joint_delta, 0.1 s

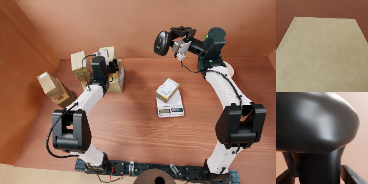R joints 6 112 97 22 -51 -69, 532 -66 393, 54 84 7, 19 -20 96, 55. L joints -1 100 68 11 -8 -3, 531 274 232, 93 14 -35, 14 -99 0, 79. Camera -3 3 822, 49 12 -86, 7 -99 -9

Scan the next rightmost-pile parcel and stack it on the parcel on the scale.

R500500500500500500461 L498477563421494489487
